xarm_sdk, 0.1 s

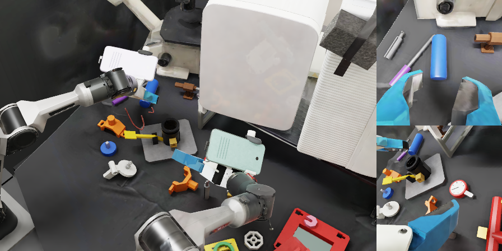R 389 -142 134, 47 69 -56, 50 -73 -47, 135. L 534 165 75, 61 22 -76, 33 -94 0, 55. Camera -191 -482 1119, 53 34 -78, 54 -84 0
right.set_servo_cartesian([388.8, -142.3, 134.3, -140.0, -43.3, 4.9])
right.set_gripper_position(850)
left.set_servo_cartesian([534.5, 165.1, 75.5, -179.7, -40.3, 19.1])
left.set_gripper_position(345)

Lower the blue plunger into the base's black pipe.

right.set_servo_cartesian([388.9, -142.3, 134.4, -140.0, -43.3, 5.0])
left.set_servo_cartesian([549.0, 171.4, 49.1, -179.8, -40.4, 18.7])
left.set_gripper_position(346)
